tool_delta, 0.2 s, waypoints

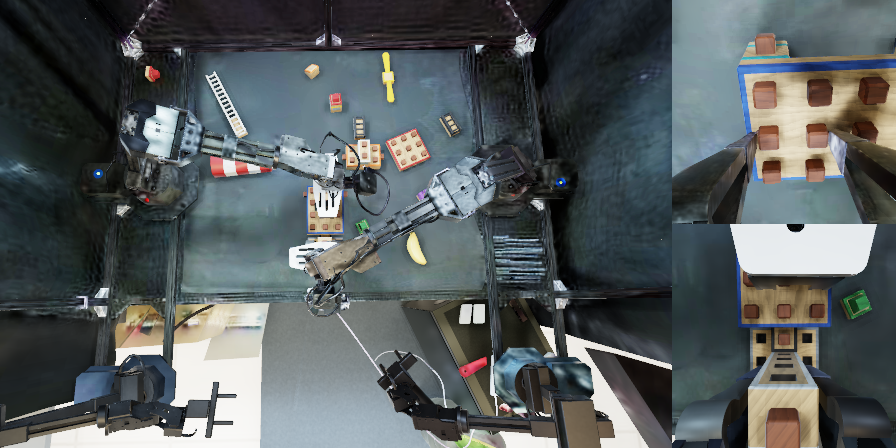R -21 911 113, -2 97 26, 100 2 0, 31. L -23 940 251, -2 100 0, 1 0 -100, 45. Camera 1035, 1 98 19, 100 -1 0

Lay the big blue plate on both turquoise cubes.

R498501503499500500489 L501496510500497500488
